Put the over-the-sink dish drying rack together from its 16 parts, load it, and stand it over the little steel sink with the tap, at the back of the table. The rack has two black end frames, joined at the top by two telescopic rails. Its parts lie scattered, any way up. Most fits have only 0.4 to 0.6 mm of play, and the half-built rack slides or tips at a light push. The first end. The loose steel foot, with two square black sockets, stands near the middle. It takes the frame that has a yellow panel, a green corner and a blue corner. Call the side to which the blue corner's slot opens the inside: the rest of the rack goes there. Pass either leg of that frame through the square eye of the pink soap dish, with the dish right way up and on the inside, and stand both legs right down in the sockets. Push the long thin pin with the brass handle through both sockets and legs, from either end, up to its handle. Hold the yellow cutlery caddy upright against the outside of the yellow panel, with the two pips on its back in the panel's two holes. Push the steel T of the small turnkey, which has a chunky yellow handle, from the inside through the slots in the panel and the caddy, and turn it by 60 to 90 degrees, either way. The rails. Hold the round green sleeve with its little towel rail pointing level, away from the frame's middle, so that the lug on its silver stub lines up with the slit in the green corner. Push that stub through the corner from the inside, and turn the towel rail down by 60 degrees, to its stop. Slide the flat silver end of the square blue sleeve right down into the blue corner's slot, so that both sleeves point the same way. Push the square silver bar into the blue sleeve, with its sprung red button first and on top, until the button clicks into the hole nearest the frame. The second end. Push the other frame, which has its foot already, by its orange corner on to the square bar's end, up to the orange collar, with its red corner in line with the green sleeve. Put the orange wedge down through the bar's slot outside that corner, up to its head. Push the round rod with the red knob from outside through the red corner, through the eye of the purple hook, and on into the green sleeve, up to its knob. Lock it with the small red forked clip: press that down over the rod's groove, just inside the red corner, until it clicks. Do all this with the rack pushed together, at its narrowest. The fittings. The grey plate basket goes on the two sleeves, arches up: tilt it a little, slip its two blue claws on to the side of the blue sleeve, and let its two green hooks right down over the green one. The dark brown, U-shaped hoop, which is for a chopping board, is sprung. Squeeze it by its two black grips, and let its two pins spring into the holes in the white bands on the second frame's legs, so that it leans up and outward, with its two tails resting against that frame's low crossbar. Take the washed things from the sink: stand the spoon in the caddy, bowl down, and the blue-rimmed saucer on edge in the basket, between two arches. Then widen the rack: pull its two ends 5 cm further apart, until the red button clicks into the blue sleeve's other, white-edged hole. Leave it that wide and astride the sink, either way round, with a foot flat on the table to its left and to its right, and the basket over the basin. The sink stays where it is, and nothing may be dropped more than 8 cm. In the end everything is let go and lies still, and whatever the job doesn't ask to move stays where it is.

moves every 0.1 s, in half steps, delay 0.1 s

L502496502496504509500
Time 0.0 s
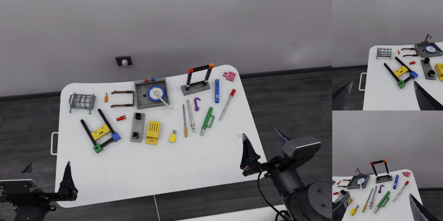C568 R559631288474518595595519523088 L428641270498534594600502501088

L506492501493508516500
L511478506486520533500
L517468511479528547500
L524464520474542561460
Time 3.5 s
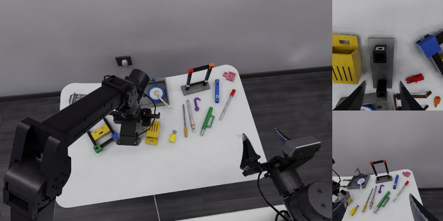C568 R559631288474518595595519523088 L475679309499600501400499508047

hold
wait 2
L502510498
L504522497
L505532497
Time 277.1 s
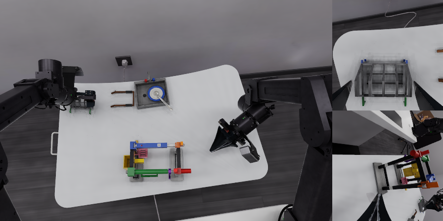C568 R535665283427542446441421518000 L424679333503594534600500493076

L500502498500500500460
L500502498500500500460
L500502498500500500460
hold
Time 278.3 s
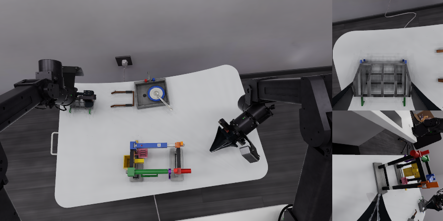C568 R535665283427542446441421518000 L424679332503594534600500493076

L502430502
L528414498502500500490
L555412489497500496490
L595420466491498496490
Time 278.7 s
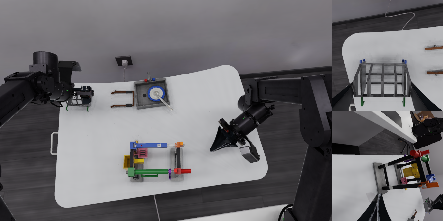C568 R535665283427542446441421518000 L428667331503594533600499493076

L617426452487496495490
L623430434485496495490
L620434427485496497490
L609434416485494499490
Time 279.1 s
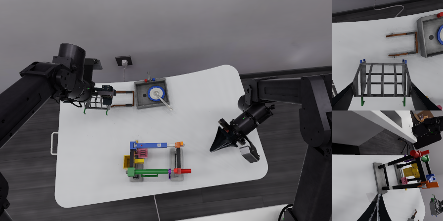C568 R535665283427542446441421518000 L452656320506597524600496492076

L602434410486492501490
L591432404486492503490
L580434402489494504490
L567440400489494506490
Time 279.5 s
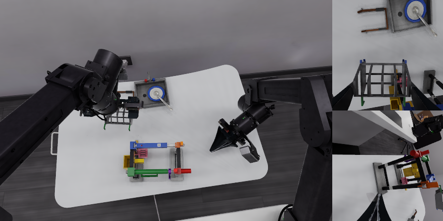C568 R535665283427542446441421518000 L471645303504599516600497494076

L563442399491492506490
L559452400495492505490
L560458402497490505490
L553478420500490502490
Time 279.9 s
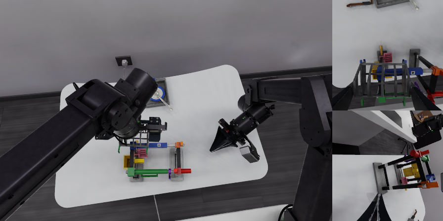C568 R535665283427542446441421518000 L484637285501599512600500496076

L546496437502490502490
L531512463502490500490
L521520481504492499490
L511524494504494499490
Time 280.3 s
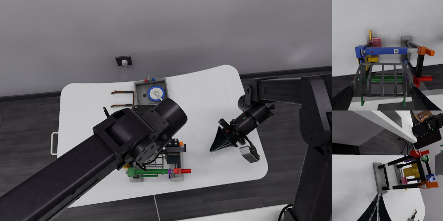C568 R535665283427542446441421518000 L491640275500599512600500501076

L505526503
L501522506
L500520508
L497510507
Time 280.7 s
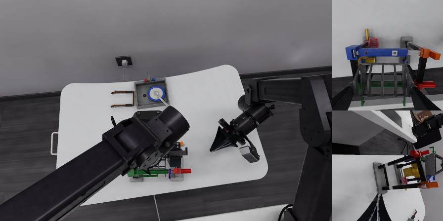C568 R535665283427542446441421518000 L492645275500599513600500502076

L497502505
L498496502
L498496502
L496496503
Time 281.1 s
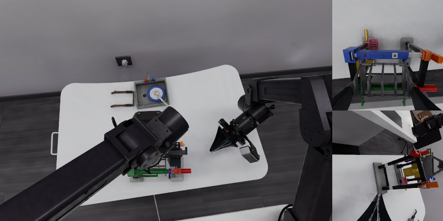C568 R535665283427542446441421518000 L492645276500599513600500502076

L498496502
L498496500
hold
hold
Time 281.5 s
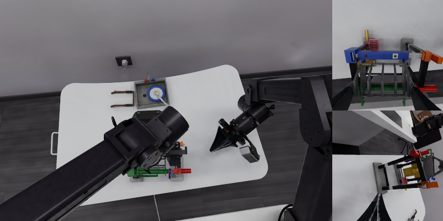C568 R535665283427542446441421518000 L492645276499599513600500502076

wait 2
L500502502
L500506502
L500510502
L500512502504500499490
L500508500
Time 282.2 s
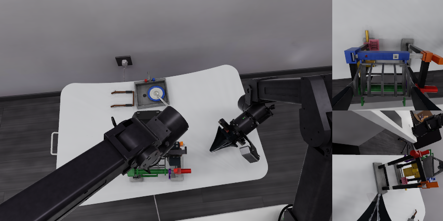C568 R535665283427542446441421518000 L492646276499599514600500502076

hold
hold
hold
L502502500
L502504500504500499490
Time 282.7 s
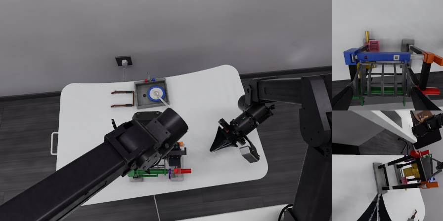C568 R535665283427542446441421518000 L492646276499599515600500502076

L502504498506500499490
L500504498506500499490
L502504500506498499490
L500504500506498501490
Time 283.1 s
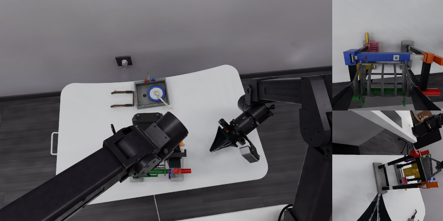C568 R535665283427542446441421518000 L492647276500598519600500502076

L500504502508498500490
L500504502508500500490
L500504502510500500490
L500504502510500500490
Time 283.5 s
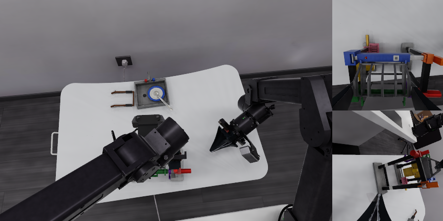C568 R535665283427542446441421518000 L492647276500597524600500502076

L500504500510498500490
L500504500510498500490
L500506500510498500490
L500506500510498500490
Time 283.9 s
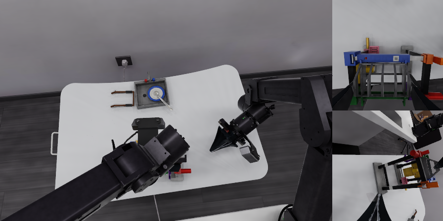C568 R535665283427542446441421518000 L492648276499595531600500502076

L500504500510498500490
L500506500510500500490
L500504500506500499490
L500504500
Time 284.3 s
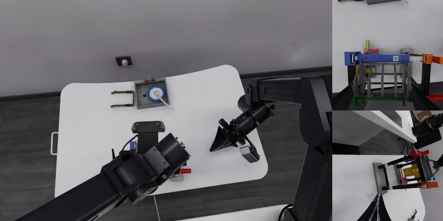C568 R535665283427542446441421518000 L492648275500593537600500502076

L500506502
L500506502
L500504502
L500504500
L500504500
L500504500
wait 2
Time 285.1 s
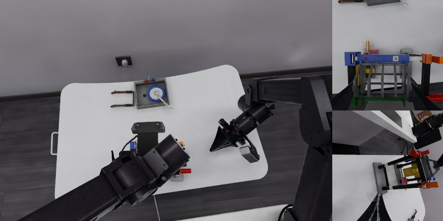C568 R535665283427542446441421518000 L492648275500593537600500502076

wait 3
L500502500
hold
L500500500500500500514
L500500500500500500509
L500500500500500500507
L500496500
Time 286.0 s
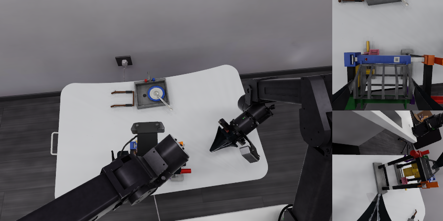C568 R535665283427542446441421518000 L492649276499593537600500502084

L500494498
L500496498
L500496498
L500496498
L501484494
L502472489
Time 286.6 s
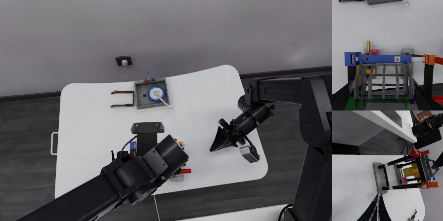C568 R535665283427542446441421518000 L491648275499593537600500502084

L501454485
L498444482498498500500
L497448495496490499500
L495456507493482497500
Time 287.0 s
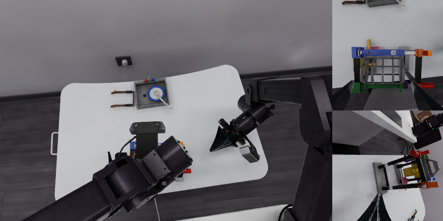C568 R535665283427542446441421518000 L492638273500593537600498503084

L493484538486466491460
L489506566481454486460
L478536592476438480460
L473548606473428477471
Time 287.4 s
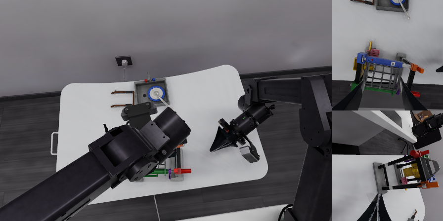C568 R535665283427542446441421518000 L491637285500596527595492531040

L461562610472422475483
L452566606472420473494
L441570600474420473500
L432572598474420471500
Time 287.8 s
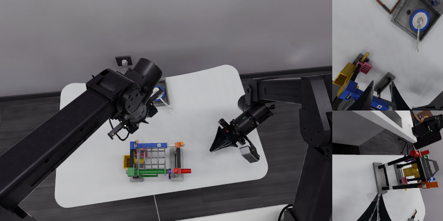C568 R535665283427542446441421518000 L481650306505599512565487575023

L422574589474422473500
L415574585476424472500
L418572570478430474500
L422570559481436475500
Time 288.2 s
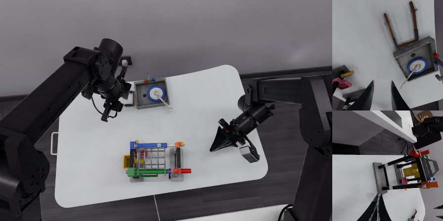C568 R535665283427542446441421518000 L464664323517598503520493598023

L447566541486454482500
L471564528489468486500
L497550513494484491500
L504536507497492495500
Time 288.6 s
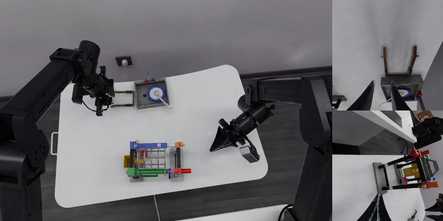C568 R535665283427542446441421518000 L456676329524597501496500600023

L505518503
L504510499
L504504499
L504504497
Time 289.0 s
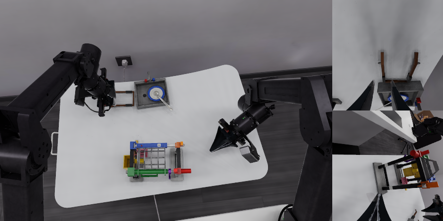C568 R535665283427542446441421518000 L456678330525597502495499600023

L504504497
L504504497
L502502498
hold
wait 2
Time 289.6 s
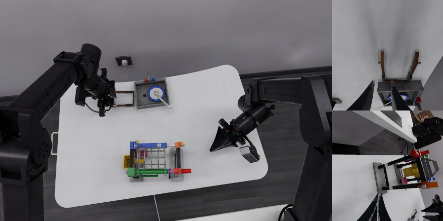C568 R535665283427542446441421518000 L456678330525597501495500600023

hold
L504514499
L506524499
L508532500
L509528502
L507518505
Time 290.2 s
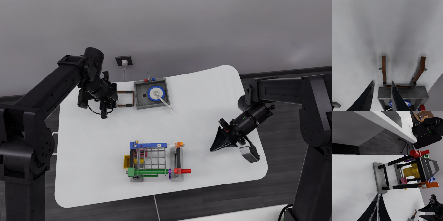C568 R535665283427542446441421518000 L458683329525597500495501600023

L505514503
L505514503
L505514503
L504514501
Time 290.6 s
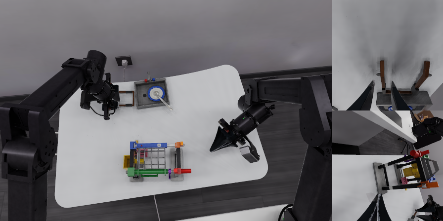C568 R535665283427542446441421518000 L458686329525597501495501600023

L504514501
L503512504
L503506504
hold
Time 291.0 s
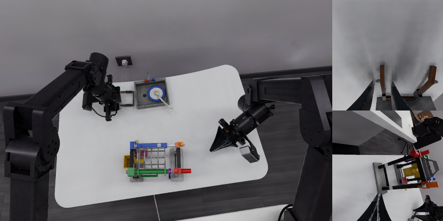C568 R535665283427542446441421518000 L459688329526597500495501600023

hold
hold
L500500502502500500476
L500500502502500500476
L500500500500500500489
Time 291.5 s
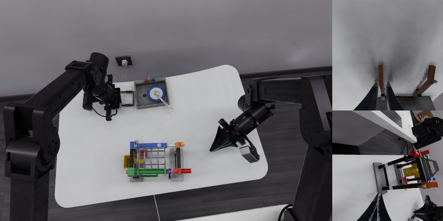C568 R535665283427542446441421518000 L459688330526597502495499600004

hold
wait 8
R498500500509496502500 L498486500
R498502500516492507500 L498472500
R496504503533484514500 L500452502
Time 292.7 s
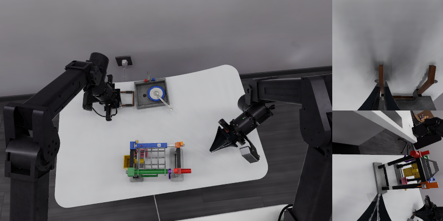C568 R535665283428543446442420514000 L459687328525597499495503600005

R495508503549476519500 L502434508
R493508506564468524500 L517420505506508491496
R491510508573462528500 L534420495505514483496
R492510512579458529540 L568410474505528464496
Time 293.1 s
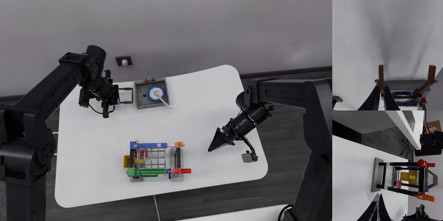C568 R534666284430551450455414477000 L461676328529596498498502600005

R491510514581456528540 L596400458508540449496
R491508516581454526540 L612390447511548436496
R489506518579454527540 L613388442515550432496
R490504520579452525530 L598388441515544434496
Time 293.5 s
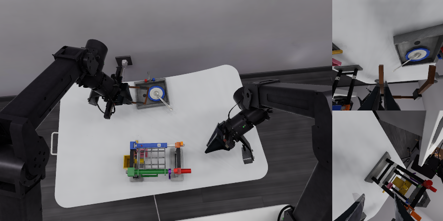C568 R532667286433561458482432429057 L479658318558581490523495597005

R488504521581452524516 L588388443517540435496
R488500523580450522500 L568400453517530443496
R487498525582450522500 L554414463514524450496
R485496528582450520500 L534436477511516465496
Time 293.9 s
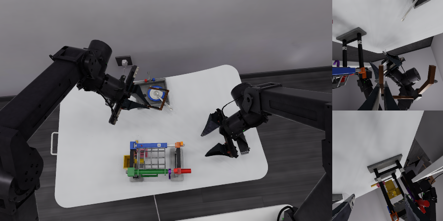C568 R529666288434568469514471405073 L492642309579559482537479591005

R485494528581450518500 L523450485511512473496
R484490530583450516500 L515468493507506484496
R484488532583450516500 L510478498506502489496
R482484534584448513500 L506484501505502493496
